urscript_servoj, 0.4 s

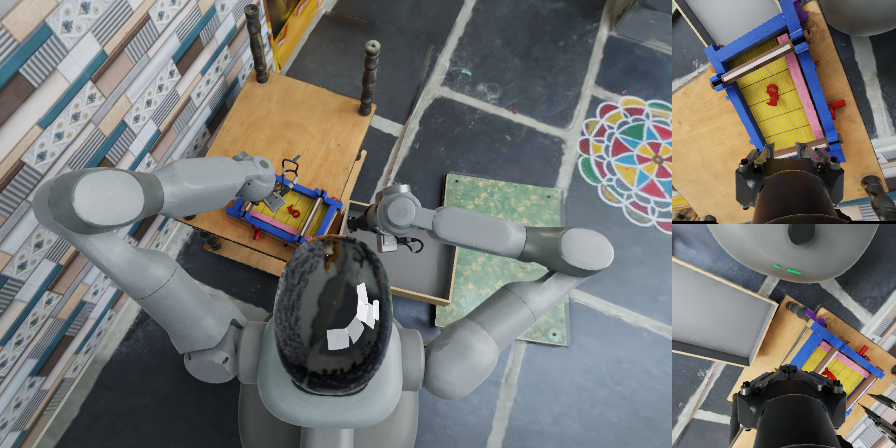R joints 41 42 -64 128 -14 21 -66, 359 -21 489, 21 32 -92, -30 92 25, 0. L joints 89 62 -47 -121 -31 13 36, 443 228 476, 32 8 -94, -73 66 -20, 34. Camera -41 0 1533, 36 2 -93, 9 -100 2
servoj([0.7107, 0.7342, -1.1194, 2.2318, -0.2480, 0.3694, -1.1506]) # right
rq_move(255) # right
servoj([1.5529, 1.0882, -0.8118, -2.1140, -0.5432, 0.2277, 0.6300]) # left
rq_move(165) # left

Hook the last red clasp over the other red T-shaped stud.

servoj([0.7209, 0.7352, -1.1314, 2.2318, -0.2475, 0.3682, -1.1458]) # right
servoj([1.6177, 1.2246, -0.9608, -2.0584, -0.6122, 0.2133, 0.7568]) # left
rq_move(164) # left
